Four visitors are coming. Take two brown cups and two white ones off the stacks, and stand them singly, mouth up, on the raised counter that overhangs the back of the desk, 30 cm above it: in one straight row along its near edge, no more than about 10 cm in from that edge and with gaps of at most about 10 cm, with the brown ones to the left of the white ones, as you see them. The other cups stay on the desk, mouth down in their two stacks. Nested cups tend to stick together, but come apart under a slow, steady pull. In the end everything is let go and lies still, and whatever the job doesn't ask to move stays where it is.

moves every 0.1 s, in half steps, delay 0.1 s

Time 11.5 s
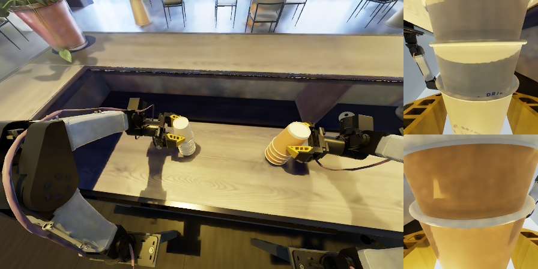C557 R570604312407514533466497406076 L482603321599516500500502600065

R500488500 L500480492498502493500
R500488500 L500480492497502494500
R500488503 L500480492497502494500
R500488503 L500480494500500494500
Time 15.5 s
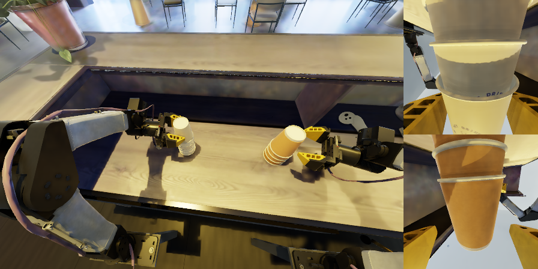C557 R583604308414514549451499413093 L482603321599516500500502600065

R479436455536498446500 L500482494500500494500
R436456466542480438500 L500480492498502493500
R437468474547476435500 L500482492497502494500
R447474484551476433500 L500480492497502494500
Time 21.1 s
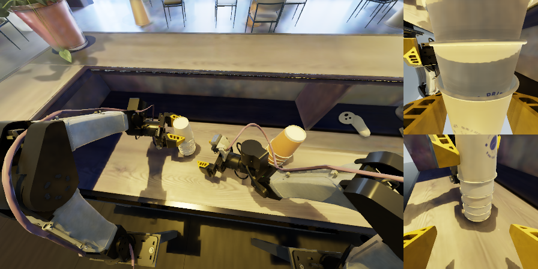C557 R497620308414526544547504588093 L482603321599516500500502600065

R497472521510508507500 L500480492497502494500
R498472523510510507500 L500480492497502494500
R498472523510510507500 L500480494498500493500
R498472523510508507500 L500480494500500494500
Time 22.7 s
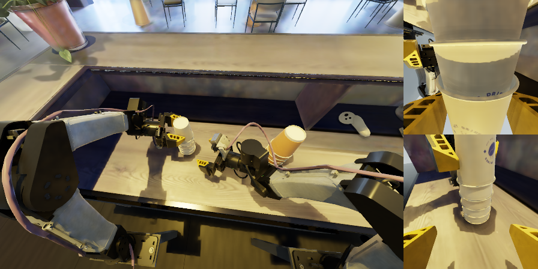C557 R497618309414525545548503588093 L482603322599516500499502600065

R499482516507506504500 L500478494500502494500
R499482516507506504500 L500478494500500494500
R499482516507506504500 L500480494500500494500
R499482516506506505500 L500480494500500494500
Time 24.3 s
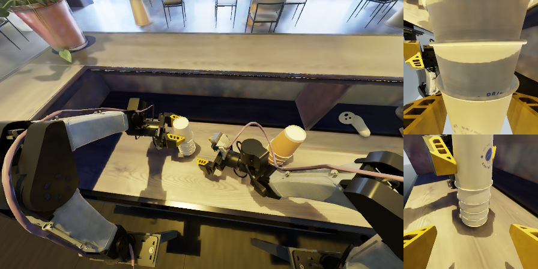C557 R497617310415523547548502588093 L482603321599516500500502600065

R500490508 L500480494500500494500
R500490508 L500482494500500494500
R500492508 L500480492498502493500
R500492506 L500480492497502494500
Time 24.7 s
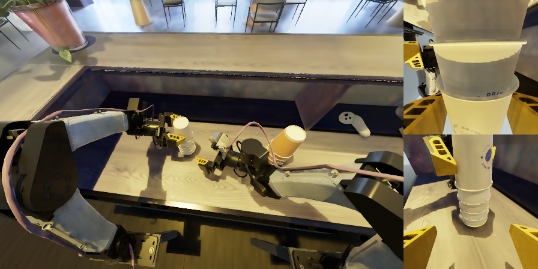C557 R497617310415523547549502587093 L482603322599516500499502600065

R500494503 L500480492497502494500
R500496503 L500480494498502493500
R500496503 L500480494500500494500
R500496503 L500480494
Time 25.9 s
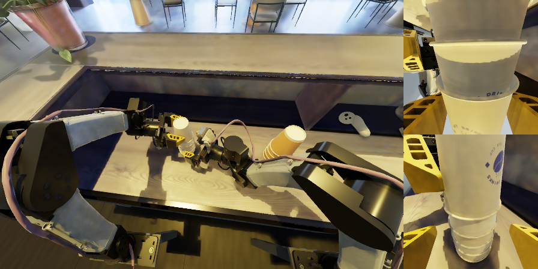C557 R483618319413512548549500587093 L482603321599516500500502600065

R472498515503502508500 L500482494498500493500
R481500512502502507500 L500480492497502494500
R490502505502502504495 L500480492497502494500
R494502503500502503495 L500480492497502494500
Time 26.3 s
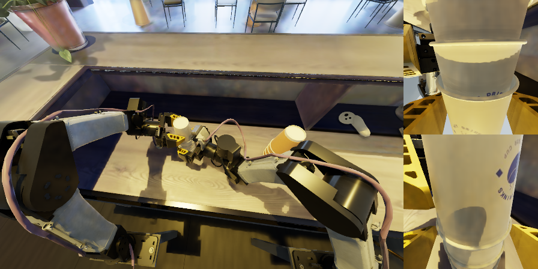C557 R478618322413507549549500587093 L482603322599516500500502600065

R499504499499500501494 L500480494500500494500
R499504499499500501494 L500482494500500494500
R499504499499500501494 L500482494500500494500
R499506499499500501494 L500480492497502494500
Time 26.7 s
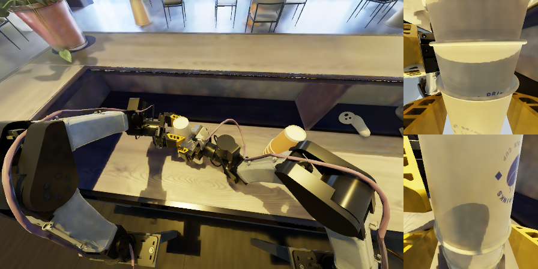C557 R478617322413506549549500587084 L482603322599516500500502600065

R499506499497500500494 L500480492497502494500
R499506499497500500494 L500480492497502494500
R499506499497500500494 L500480494500500494500
R499506499497500500494 L500480494500500494500
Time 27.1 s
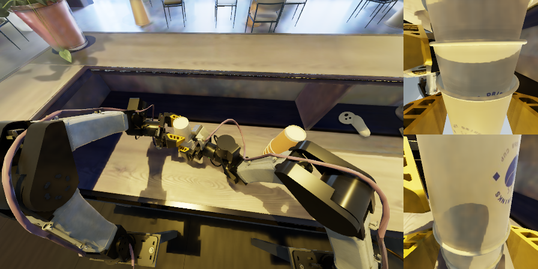C557 R477617322413506549549500587075 L482603321599516500500502600065

R499506499499500499494 L500480494500500494500
R499506499499500499494 L500482492498502493500
R499506499499500499494 L500482492497502494500
R499506499499500499495 L500480492
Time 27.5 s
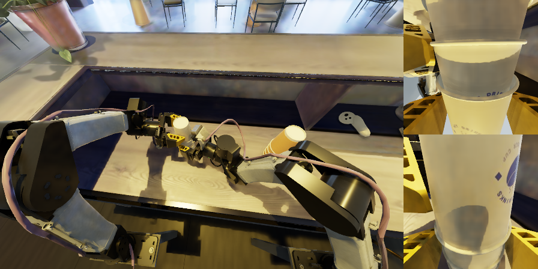C557 R477617322413506549550500587070 L482603322599515500499502600065

R499506499499500499495 L500480492
R499514499499500499507 L501478493497502494500
R500522500 L500472494498502493500
R501528499 L500468494497502494500
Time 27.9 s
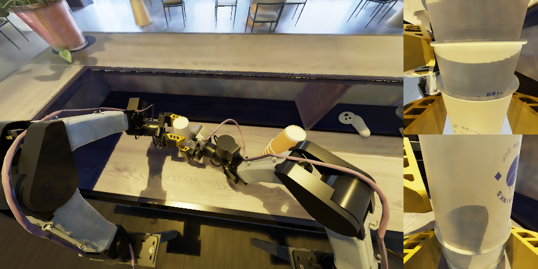C557 R477618322413506549549500587070 L481603321599516500500502600065

R501528499 L500466494
R501518499 L500466494
R501514499 L501466493
R501520499 L501464493
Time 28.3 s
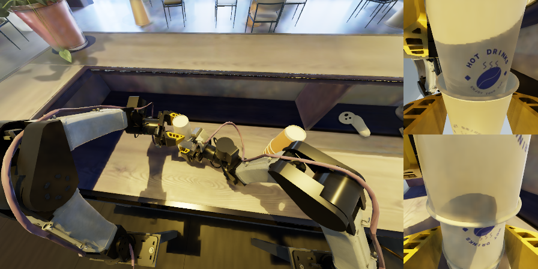C557 R477622322413507549549501587070 L481601322599516500500502600065

R503524497 L501462493
R503526497 L501462493
R503526497 L501460493501500493500
R503526497496500496500 L501460493
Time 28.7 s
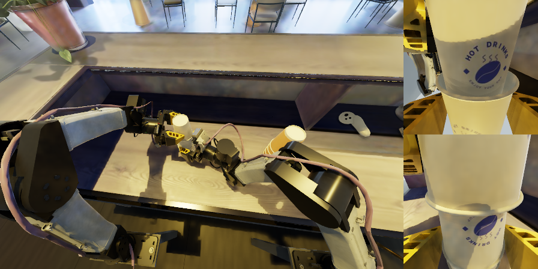C557 R477622322413503549549500587070 L481600322599516500500503600065

R503526497494500495500 L501458493
R503526497494500495500 L500462492
R503526497494500495500 L500470492497502494500
R503526497494500495500 L501472493
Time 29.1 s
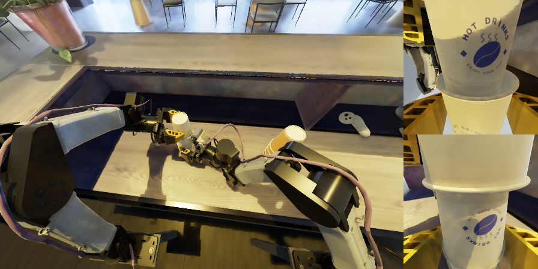C557 R477622322413503549549499587070 L481598322599515500499502600065

R503526497494500495500 L501472493
R503526497494500495500 L500478492
R503526497494500495500 L500478492
R503526497494500495500 L501478493
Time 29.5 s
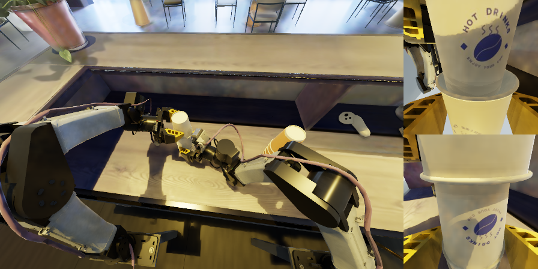C557 R477622322413503549549499587070 L481597322599515500500502600065

R503526497494500495500 L500478494
R503526497494500495500 L500478494
R503524497494500495500 L500478494
R503524497494500495500 L500478494
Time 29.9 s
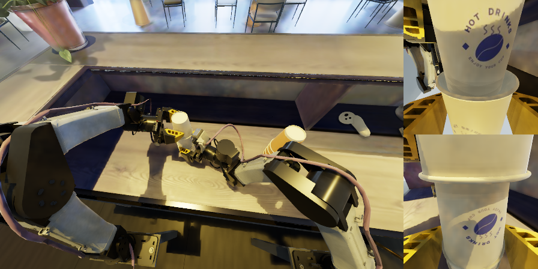C557 R477622322413502549549499587070 L481597322599515500500502600065

R503526497494500495500 L500478494
R503526497493500493500 L501480496
R503524497493500493500 L501482496
R503524497493500493500 L501482496
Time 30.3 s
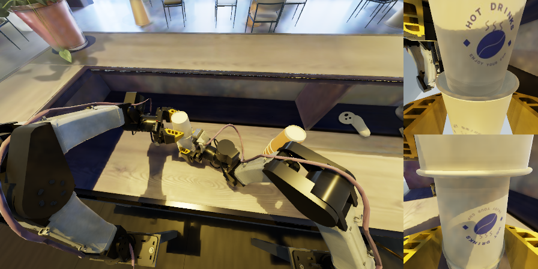C557 R477622322413502550550499587070 L482596322599515500500503600065

R503526497493500493500 L501482496
R503526497493500493500 L501482496
R503524497493500493500 L500482494
R503526497493500493500 L500482494
R503524497493500493500 L501482496
R503526497493500493500 L501482496
R503524497493500493500 L501482496
R503524497493500493500 L501482496
R503524497493500493500 L501482496
R503524497493500493500 L500482494
R503524497493500493500 L500482494
R503520497493500493500 L500472492497500497500
R503516497493500493500 L500462489494500497500
R503512497494500495500 L501438490497500500500
R503506497494500495500 L503420491502502504500
R503504497494500495500 L517404494523506510500
R503504497494500495500 L531402493542510520500
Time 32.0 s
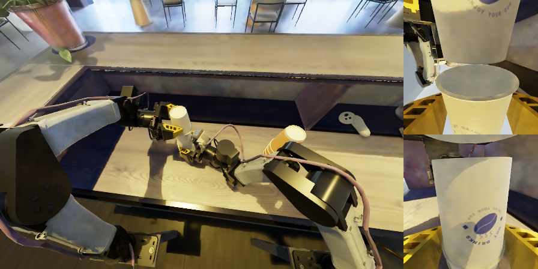C557 R477622322413502550550499587070 L482588322599515500500501600065

R503506497494500495524 L544418494560514526500
R503506497494500495524 L547434500572516529500
R501490499500498500514 L543452504576514530500
R499462501509500508500 L537462507579512530500
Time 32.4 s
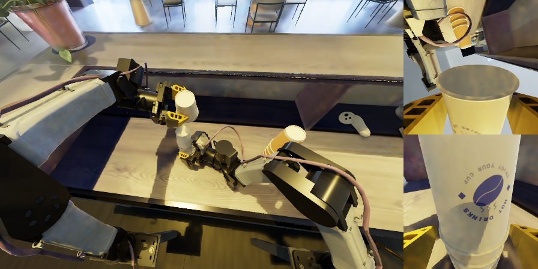C557 R478628321414512549550502587093 L489574323597525497510470595065

R497452503512500511500 L536464509580512528500
R497448503513500512500 L534456510582512527500
R497452503513498512500 L536450511586512525500
R496456504515498514500 L536448511587510524500
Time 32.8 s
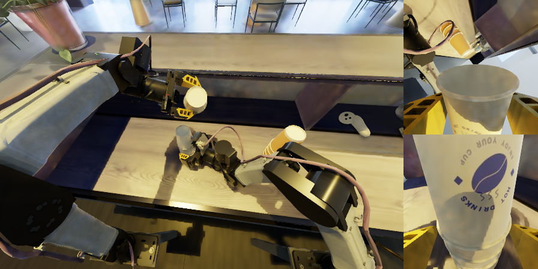C557 R478630321414514549550503587093 L497568324593536500523440576065

R496460504515500514500 L536448514589510522500
R496462504515500514500 L536442520591510519500
R495454506516498515500 L538436527594508519500
R495446506519498518500 L539436531595508518500
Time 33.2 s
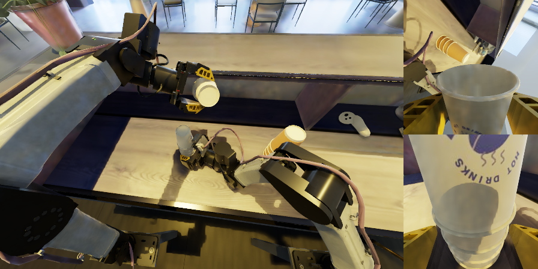C557 R479634321414517549550504587093 L504562324590543508535419546065

R493444507519500518500 L544436535597506516500
R493442507521500519500 L544434541600506513500
R493442507518498519500 L546434545601504512500
R493442507518500519500 L547430549601502512500
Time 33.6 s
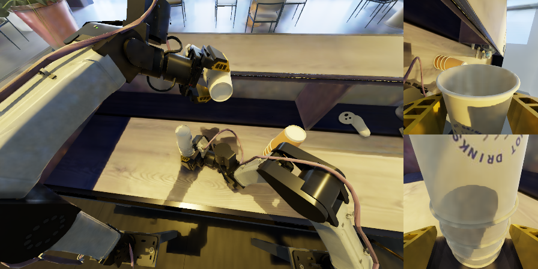C557 R479635321414516549550503587093 L512555326588544519543410508065

R493442507518498516500 L550428552602498510500
R493442507516500515500 L553428558602496508500
R493444507516498515500 L553436563601492506500
R493444507516498515500 L553438566601488506500
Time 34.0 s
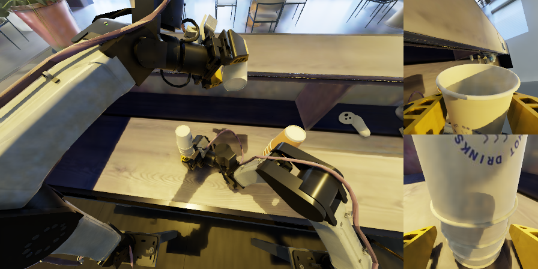C557 R479635321414515549550503587093 L521547329587537533547418467065

R493444507516498515500 L555442570601484506500
R493444507515500514500 L556448569599482505500
R493444507516500515500 L555456570596476505500
R493444507515500514500 L552458570595472504500
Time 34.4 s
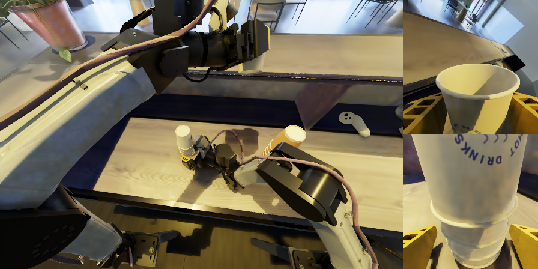C557 R479635321414515549550503587093 L531540335586522546549441436065

R493444507515498514500 L549460570592468504500
R493444507515498514500 L548460569591466502500
R493444507515500514500 L551466569585462503500
R493444507515500514500 L555474567579460503500
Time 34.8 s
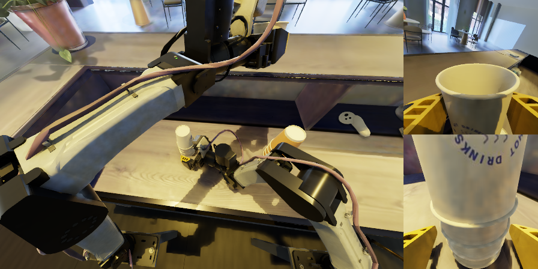C557 R479635321414515549550503587093 L541539343581505559557472423065

R493444507515500514500 L574482577569462502500
R493444507515498514500 L589480583562464498500
R493444507515498514500 L579492576544474494500
R493444507515500514500 L562518563525484493500
